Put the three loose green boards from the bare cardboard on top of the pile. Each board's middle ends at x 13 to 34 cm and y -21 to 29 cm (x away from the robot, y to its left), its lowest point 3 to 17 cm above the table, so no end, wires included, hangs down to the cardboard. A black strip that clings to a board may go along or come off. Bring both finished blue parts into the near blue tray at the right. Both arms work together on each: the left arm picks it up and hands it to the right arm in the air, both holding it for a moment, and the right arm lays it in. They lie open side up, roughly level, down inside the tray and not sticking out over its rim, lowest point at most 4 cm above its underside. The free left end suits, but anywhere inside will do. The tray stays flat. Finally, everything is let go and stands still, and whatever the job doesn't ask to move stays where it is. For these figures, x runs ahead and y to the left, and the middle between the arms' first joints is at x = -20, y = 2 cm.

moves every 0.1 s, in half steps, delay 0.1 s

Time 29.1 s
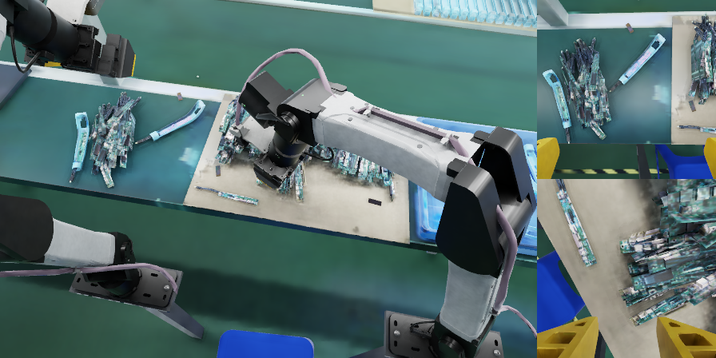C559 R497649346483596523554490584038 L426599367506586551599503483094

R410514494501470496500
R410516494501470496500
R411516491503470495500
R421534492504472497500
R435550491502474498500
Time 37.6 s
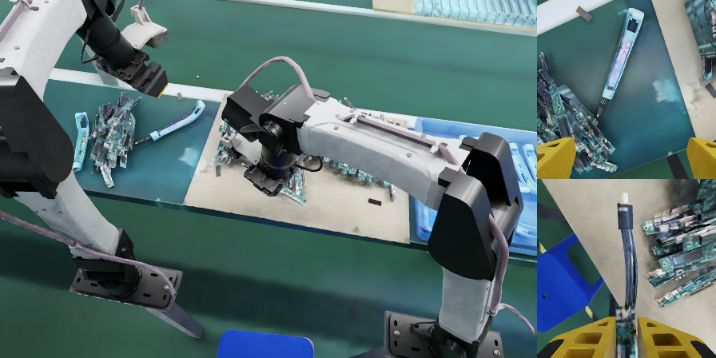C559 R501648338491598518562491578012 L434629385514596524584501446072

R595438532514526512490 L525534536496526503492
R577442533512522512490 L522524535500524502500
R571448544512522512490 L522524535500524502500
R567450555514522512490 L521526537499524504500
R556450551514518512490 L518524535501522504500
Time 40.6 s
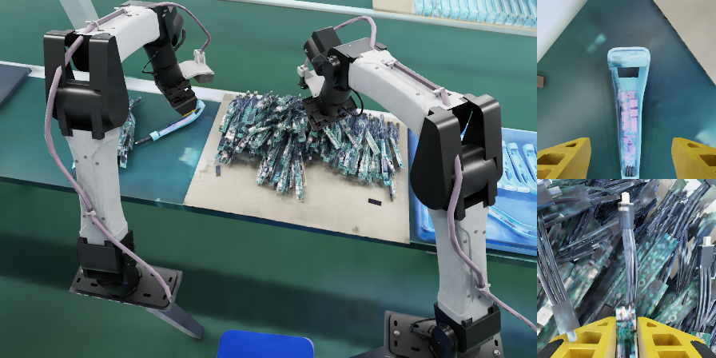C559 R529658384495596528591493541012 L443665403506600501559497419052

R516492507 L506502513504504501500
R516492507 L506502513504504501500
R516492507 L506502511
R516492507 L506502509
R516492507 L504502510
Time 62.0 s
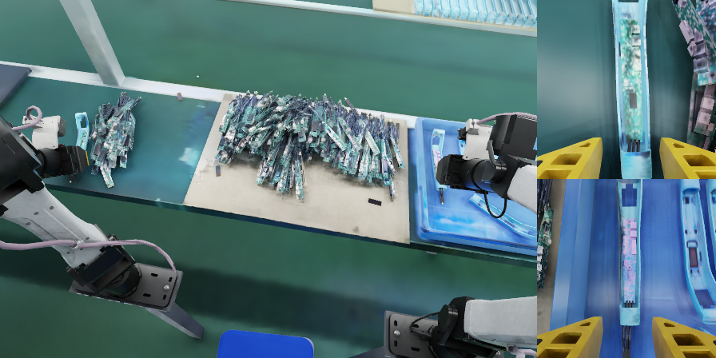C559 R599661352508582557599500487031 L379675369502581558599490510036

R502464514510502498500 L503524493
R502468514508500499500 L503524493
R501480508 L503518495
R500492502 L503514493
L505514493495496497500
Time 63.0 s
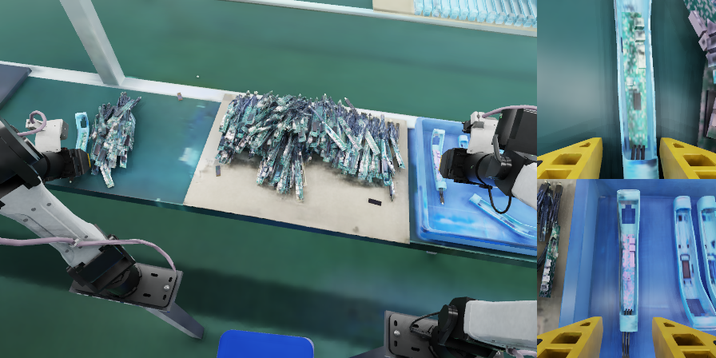C559 R599656354508579560599500487031 L379677369502580559599491510036

L505512491493498497500
L505512491493498497500
L503506495493498497500
L502498500493498497500
L500498500495498497473
L498498500496496499473
L496496503498498500488
L496496501498498500489
L496496501498498500489
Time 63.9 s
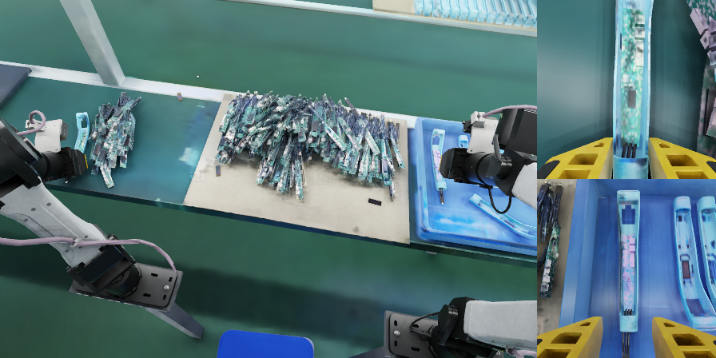C559 R599656354508579560599500487031 L379677369502581559599490511021

L496496501498498500489
R490494502496504499500 L496466499
R482490501494508499500 L495436497496500503490
R478484504494512499500 L491410497501502508490
R482488503496510499500 L480416512509502515490
R482488503496512499508 L474400523516504520490
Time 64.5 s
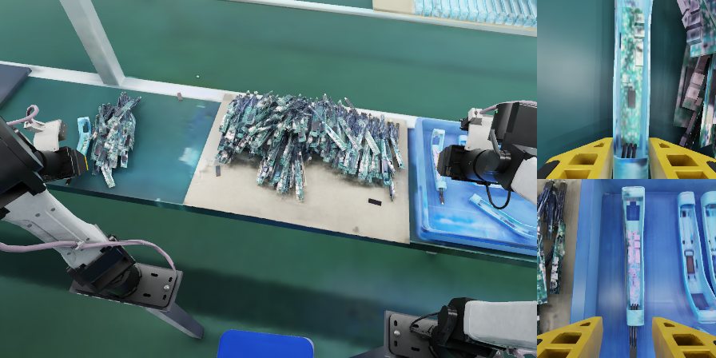C559 R597654354509582557599501484031 L382672365506586551598485514021

R480486502492514499508 L479390520515506518490
R474484503492514499500 L479374518516508520490
R483488505496512499500 L476394525518508519490
R482492503494514499500 L489398520518510519490
R475492498490516500500 L508400509515512516490
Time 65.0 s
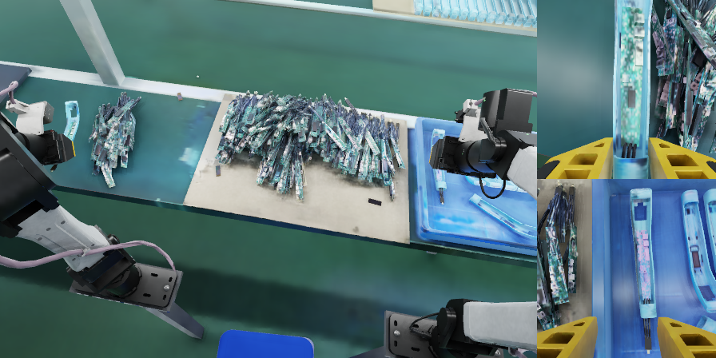C559 R593651354511584552598501479038 L382659364506586551598486513021

R474490503492516499500 L510400510515514518490
R475492506492516499508 L521402515520518521490
R474496503488518500508 L545414512517522517490
R476502502488516500500 L550426507515522516490
R476504504488516500505 L556436506517522515490
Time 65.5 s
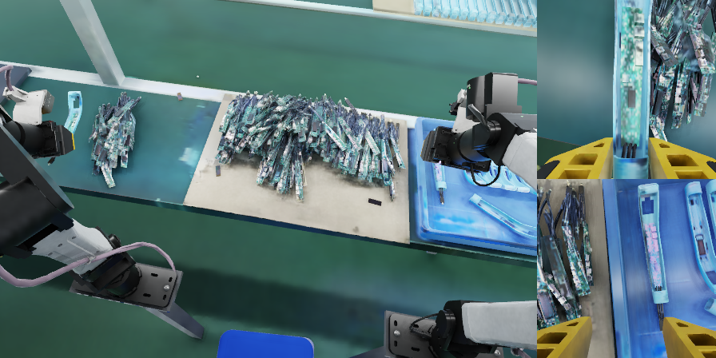C559 R587645354513587547596501472045 L390647362507585551599488505021

R476506504488516500505 L563448503515524514490
R472504505488516500500 L579456498514526510490
R480508503490514500500 L558472496509518506490
R480508503491514497505 L560478494509516506490
R478508504489514498505 L568478492509518505490
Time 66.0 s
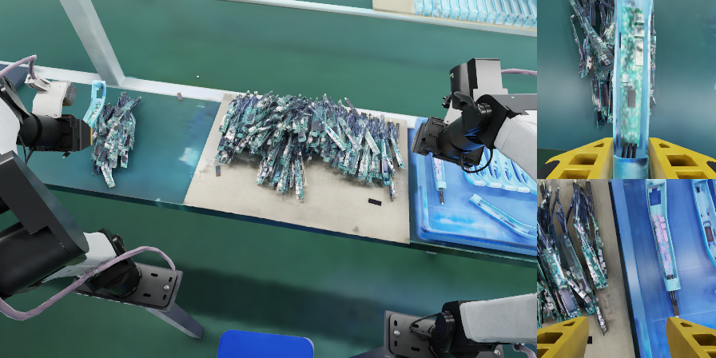C559 R583643354514590541594502466051 L402642362511584553599493492021

R472508503487514498500 L585476489509520505490
R481510505489512498500 L558476494509514503490
R481510505489512498500 L557478492509512503490
R476510504489512498500 L565480490507514503490
R468510504488514500500 L583476487509518503490
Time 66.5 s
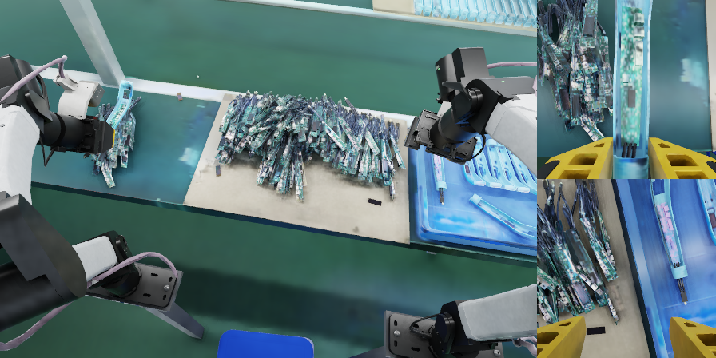C559 R578641354514592535592501460053 L417639359517584552598494479021

R476512504491512497500 L557480492508512501490
R477514506491512497500 L555484490508510501490
R476512502489512498500 L565486487506512501490
R468512504487512498500 L580482484508516501490
R476514504489510498500 L555482488508508501490
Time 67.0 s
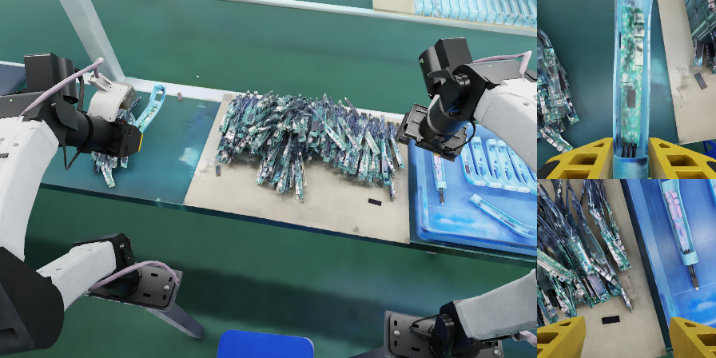C559 R574639354514594530589501455053 L431637357522583551594495467021

R475516506489510498505 L552486487506506499490
R472516503487512498505 L560488485506508501490
R464516504488512500500 L576488481506512499490
R472516505492510499500 L551488487508506499490
R472518505492510499500 L549488489508502499490
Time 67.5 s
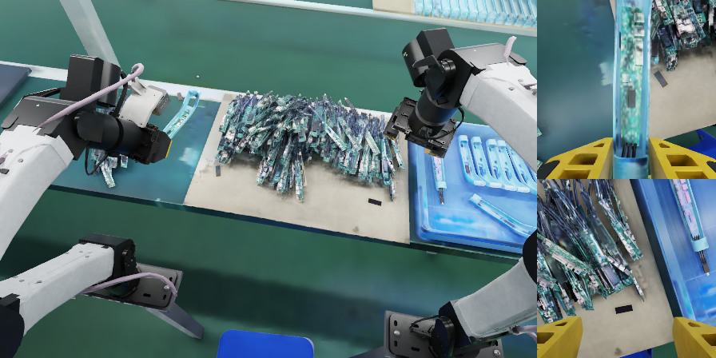C559 R568638355513596525586501450057 L447637352528584547590495456021

R466518502488510500500 L559488488510504500490
R458520503486510502500 L576488483510510498490
R466522504488508502500 L547488492510502498490
R466522502490510502500 L547492492510500498490
R464520500488510502500 L559492490510504498490
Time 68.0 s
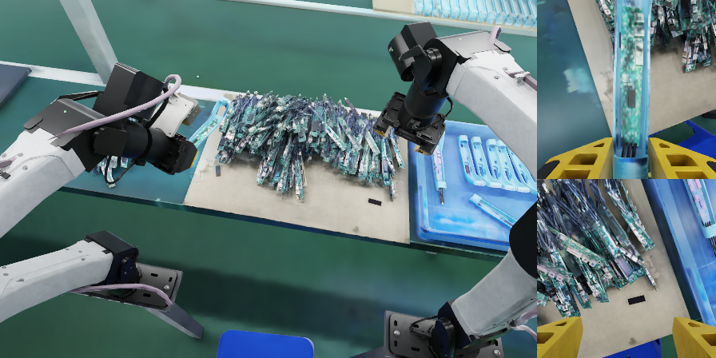C559 R564637355512597521584501445057 L458637348530584545586497449021

R456520502486510502500 L574494483510508496490
R464524502488508502500 L549492491508502497490
R464524502488508502500 L552490493509500494490
R462524501486508502500 L563488491509504494490
R454524502486510502500 L580486484511508494490
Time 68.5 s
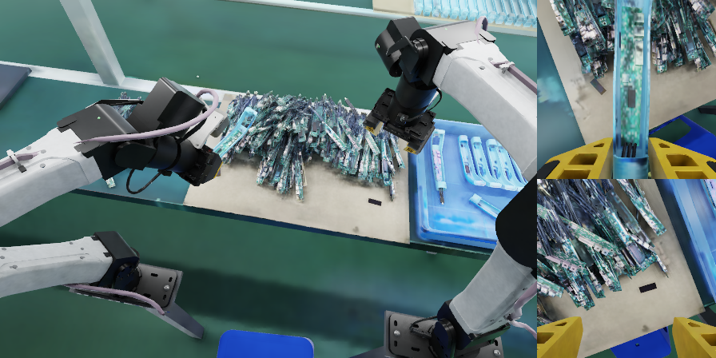C559 R558636356510598516581501441057 L471639344532584543582499442021

R464526500488508502500 L557480492511504494490
R464526500488508502500 L560472495512502490490
R461524499488510502500 L573468497512504488490
R453524500486510502500 L592470490512508488490
R461526499488508500500 L568468496512504488490
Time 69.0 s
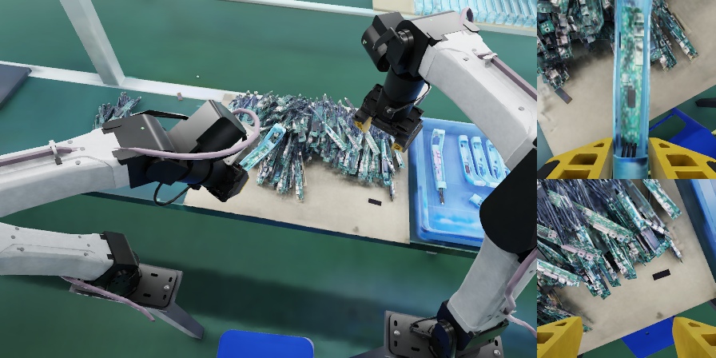C559 R552636356506599510577502436057 L485643338533585540576502435021

R464526500488508502500 L568472496512504486490
R461526499486508502500 L576476495512504486490
R453526500484508503500 L591484488510508486490
R461528499488506500500 L566480494508504488490
R459530499488508502500 L569480498508504486490
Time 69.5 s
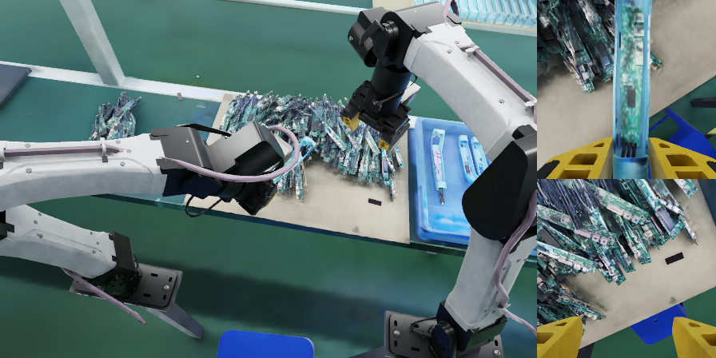C559 R546635357503600506574502433057 L496647334535585540573503431021

R459526497486510502500 L581482498509504484490
R453526498484510503500 L590488494510506486490
R463530496488506500500 L562482497508504488490
R465544488489504498500 L548470510508500486490
R468552479491502497500 L546460518507500484490
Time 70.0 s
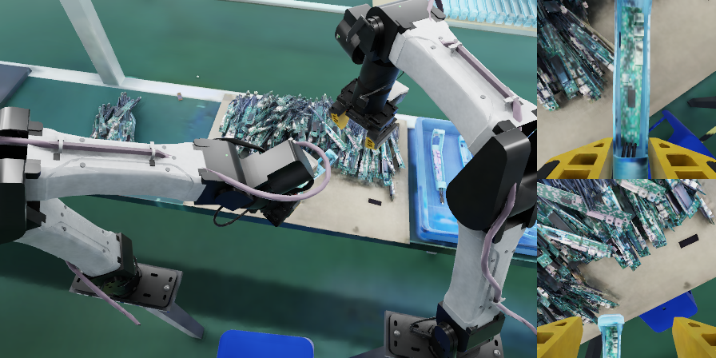C559 R541635357499600502571502429057 L506652332535585539570504429021

R468560471491500495500 L550460520507500484490
R472556468491500494500 L544464519508500486490
R479540471493500495500 L540464517508500486490
R481530475 L537462516508500486490
R486526476 L535460516508500486490
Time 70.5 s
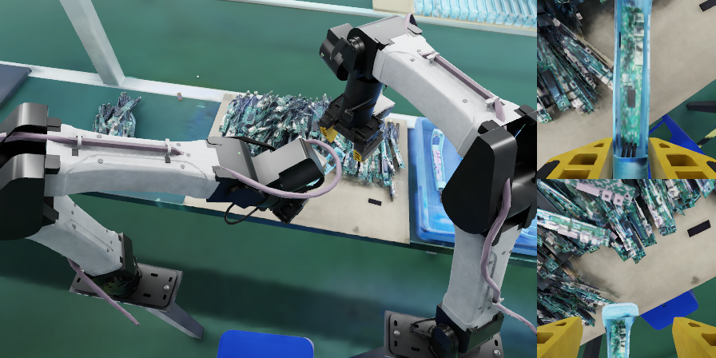C559 R536643354500600499570499429057 L511652333536585539570503429021

R484522476 L535462516508500486490
R484520476 L535462516508502486490
R484522476 L535462516508502486490
R488520480 L531462515508502486490
R493516481 L529462513508502486490
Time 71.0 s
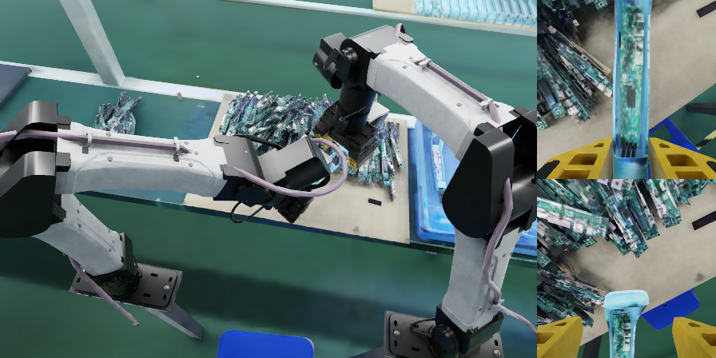C559 R534645352500600498570499429057 L513652333536585539570503429021

R495512485 L526462512508502486490
R495512485 L526462512506502487490
R494512487 L524462512506502487490
R494512487 L524462512506502487490
R496508489 L520470509506502489490
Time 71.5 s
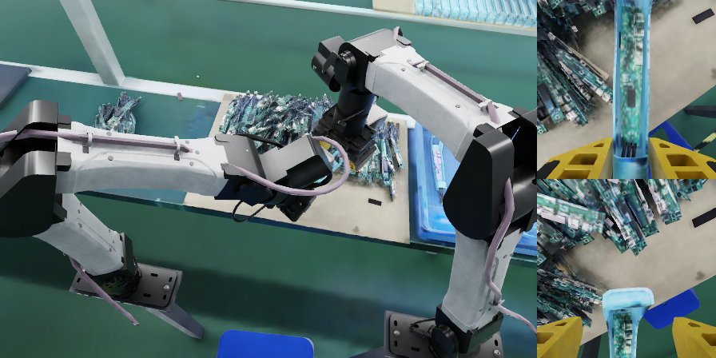C559 R534646351500600498570499429057 L514650334538583540570502429021

R499506494 L509480506505502493490
L503486506
L501488504
L500488502
L502488502
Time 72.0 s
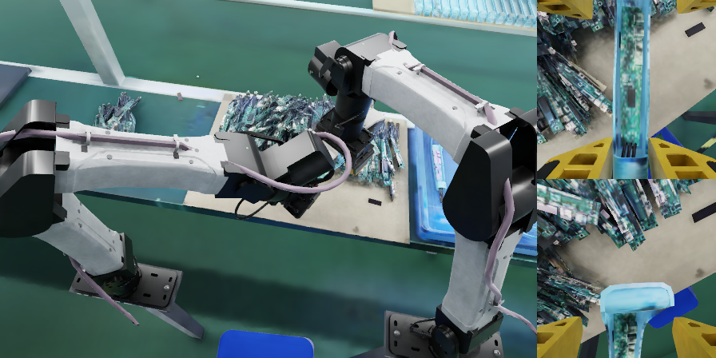C559 R533647350501600497570498429057 L516648335540582541569502428021

L500490502
L500494500
hold
hold
hold
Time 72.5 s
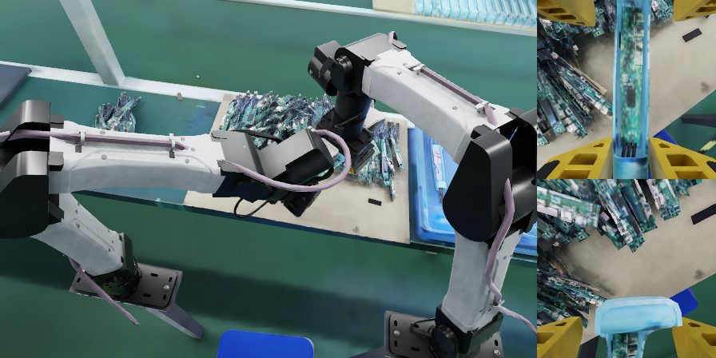C559 R533647350501600498570497429057 L516647335542581542570501428021

hold
R500500500500500500460
R500500500500500500460
R500500500500500500472
R500500500500500500483
R500500500500500500483
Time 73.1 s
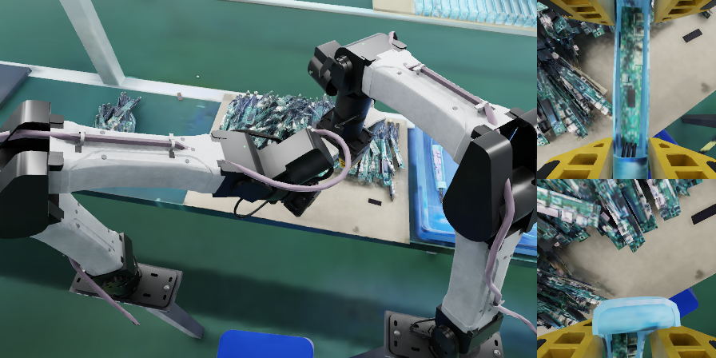C559 R533647350501600498570498429027 L516647335542581542570501428021

R500500500500500500483
hold
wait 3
L500502500498500502535
L500502500498500502535
L500502500500500500520
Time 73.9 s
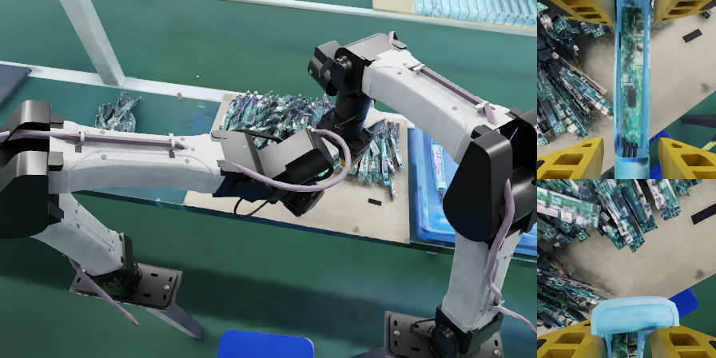C559 R533647350501600498570498428027 L516647335542581542570501428044

L498504498
L498506498
L498506498
R512500508 L481486485
R522500519 L464466470
R529500527 L451446462
R527500528 L466458469
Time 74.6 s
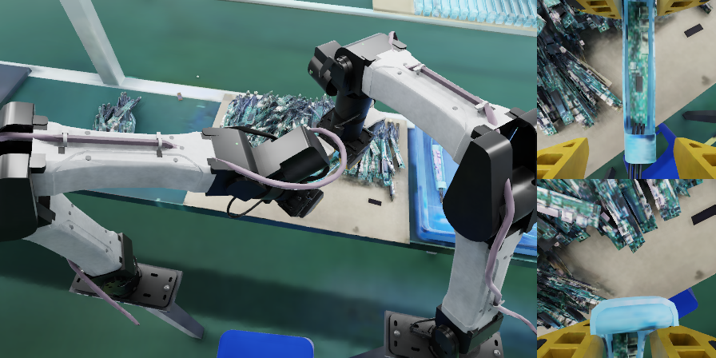C559 R534647351501600498570498429027 L511641332541581541569502428054

R542500533500494500490 L458470493500492498500
R553498537502490500490 L441480510498486502500
R558500539502486500490 L434476516498486502500
R571500534504480499490 L443482522498486500500
R580500529504472497490 L452496525498488502500
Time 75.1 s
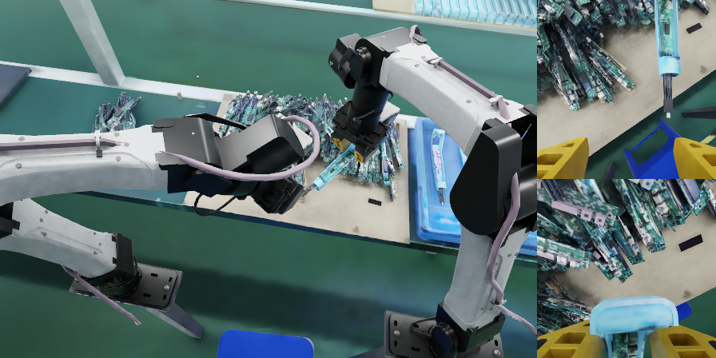C559 R543647355501600498574498432027 L502633332541580544573501431054

R592500524504468497490 L457508524497490505500
R597498517504466497490 L457512520497492505500
R597496517504464497490 L456514518495494507500
R596496516504462497490 L456516514495494507500
R567498511502470498490 L470518505495498507500
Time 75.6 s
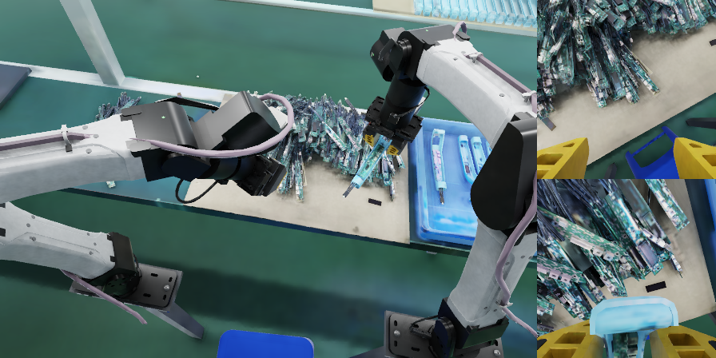C559 R561647359502600501584499446027 L494630338537579548578501438054

R567498511502468498490 L470518505493500507500
R575498511504468499490 L465520508493498507500
R592498514504466499490 L460516513493496505500
R570498508502474500490 L472516505493500505500
R567498509502470500490 L472518503493500505500
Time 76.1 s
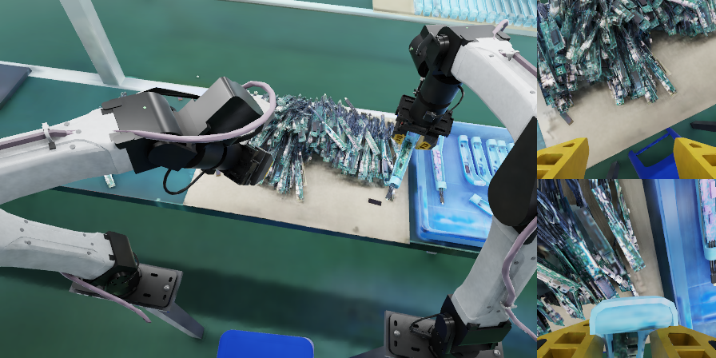C559 R576647361503600503592498460027 L488628342535579550581501442054

R571498510504468499490 L470520505493500505500
R588500513504466501490 L463516511493498505500
R567500509502474502490 L472518505493500505500
R563506511502476502490 L472520505493500505500
R568512516503478504490 L470518505493500505500
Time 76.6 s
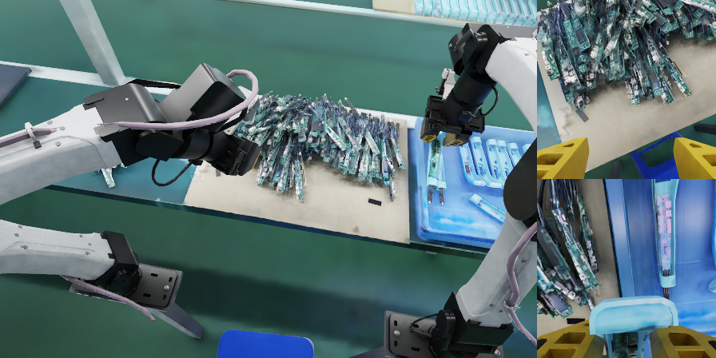C559 R588647362503600505597498474027 L484627345533579551583501445054

R580518518503478504490 L463516509493498505500
R587532519501484504490 L461514511491498506500
R581546524499486504490 L462514513491498506500
R569552524497490507490 L468512512492500503500
R554568521495492507490 L466504514494500501500
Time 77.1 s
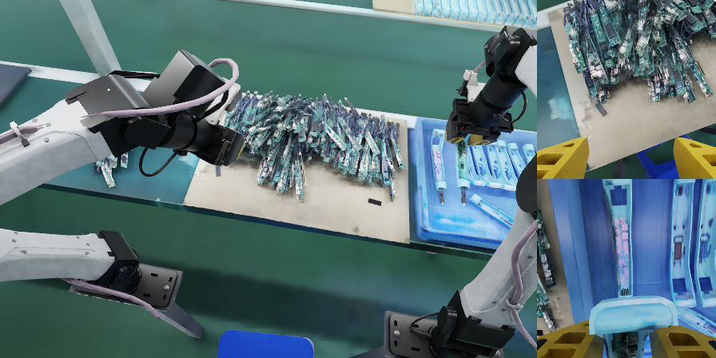C559 R604651364504600506598497483027 L475626350528581552587502450054

R542578521495494507490 L458500517494498501500
R523588514491496508490 L459500519494498501500
R511592502488498510490 L467498518494500501500
R505590493486500511490 L476494514496502499500
R505570491488500510490 L491492508
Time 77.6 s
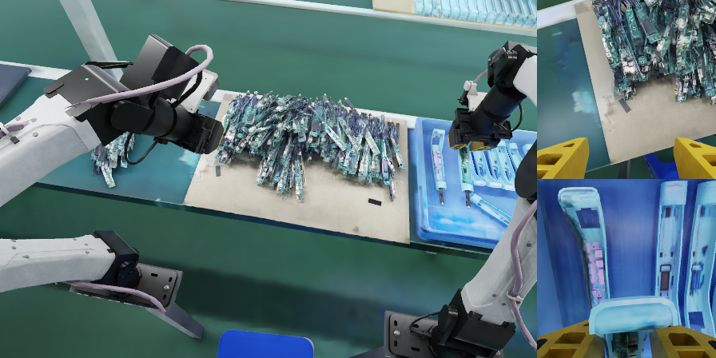C559 R609662367504600505599497485027 L465626355523582552590503456054

R505562491490500510490 L495492507497504496500
R505558493491502508490 L495494505
R505560491489502508490 L493494507497502496500
R504560489489502508490 L495494505
R504556489489502508490 L497494505497502496500
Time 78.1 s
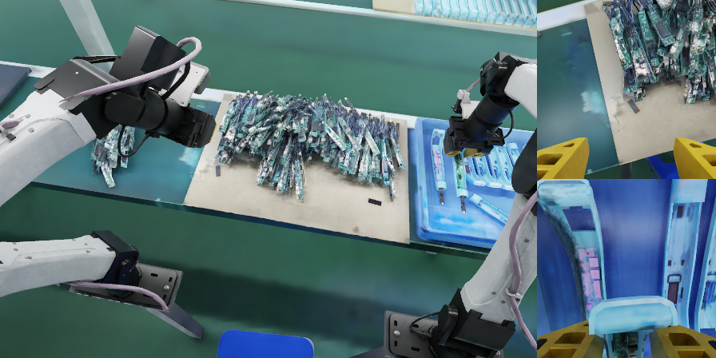C559 R609667367504600504599497486027 L462625357523582552590502457054

R504554489489502508490 L497494505
R505554491489502508490 L497494505
R505554491491502508490 L496494503496502499500
R504548489491502508490 L500494502
R504542489491502508490 L504496501
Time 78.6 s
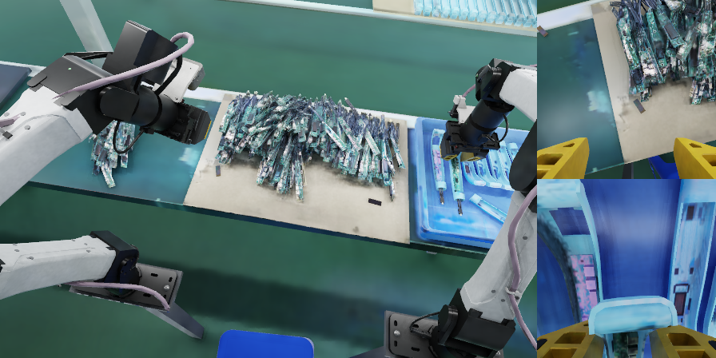C559 R609671367503600503599497486027 L460624358522582553591503458054

R504538489491502508490 L506502501
R505538491491502508490 L508504499
R505536491491502508490 L508504499
R505536491491502508490 L508504499
R503526493495502507490 L506502501
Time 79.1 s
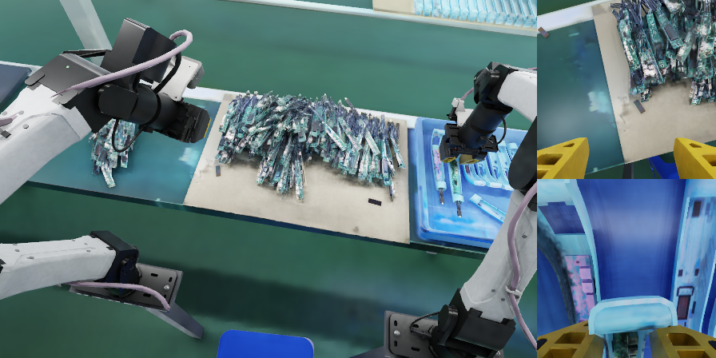C559 R609675366502600499599498486027 L460624358522582552591502458054

R502512498 L504502501
hold
hold
hold
hold
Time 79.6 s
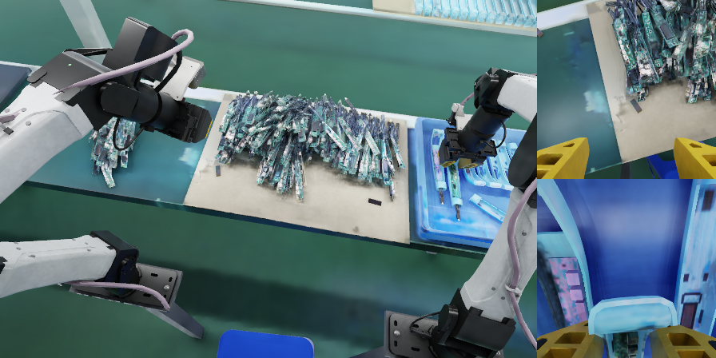C559 R609676366500600499599500485027 L461624358524583551590501457054

hold
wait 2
R500500500498500500514
R500500498498500500509
R500500500500500500506
hold
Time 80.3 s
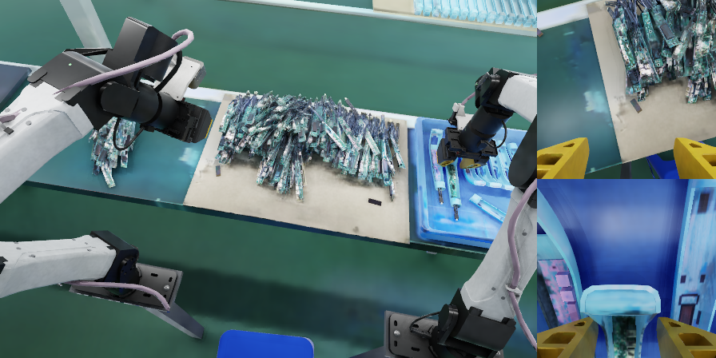C559 R610676366500600499599500485036 L461624358523583551590501457054

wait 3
R498460500508500499500
R498420500516500497500
R501382504526500495500
R501348508533500492500
R503338508537500491500
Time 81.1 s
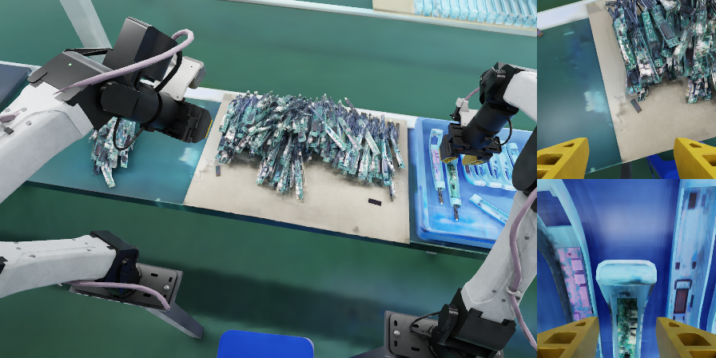C559 R609666367501600506599500485036 L461624358523583551590501457054

R503342506535500494500
R505388505528500495500
R508424509520500497500
R507450507514502498500
R507458507511502496500
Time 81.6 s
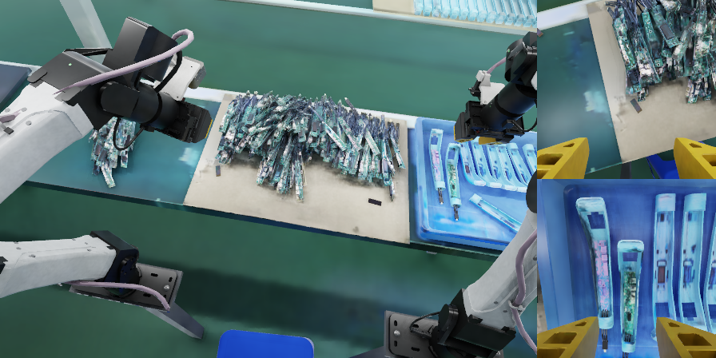C559 R609652367502599517599500486036 L461624358523583551590501457054

R507458507511502496500
R509458505511502496500
R507460507511502496500
R507466505510502496500
R502480502
hold
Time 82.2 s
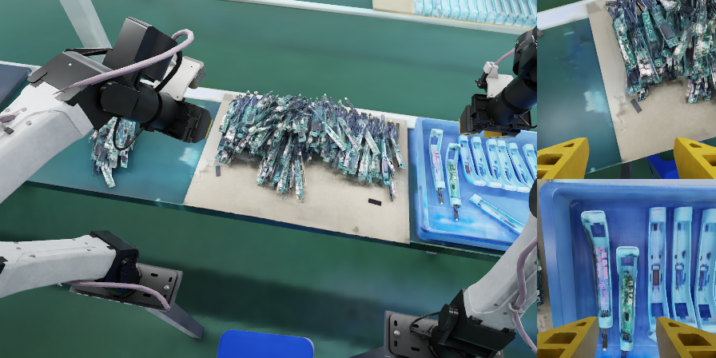C559 R610646368504597522599500485036 L461624358523583551590501457054

R502504498
R502506500
R502504500
R500504500
R500504500
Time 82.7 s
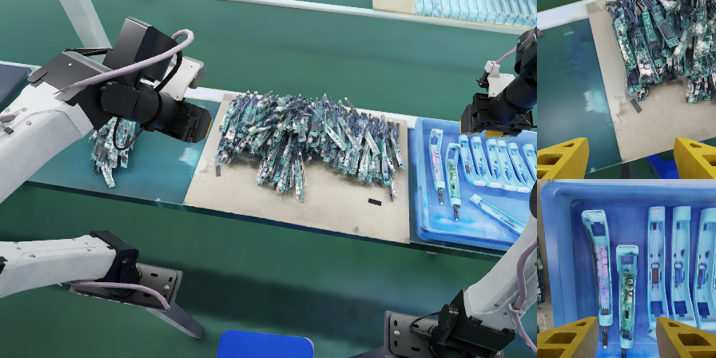C559 R610646367504597522599500485036 L461624358523583551590501457054

R500504500
R500504500
R500504500
R500504500
R500504500
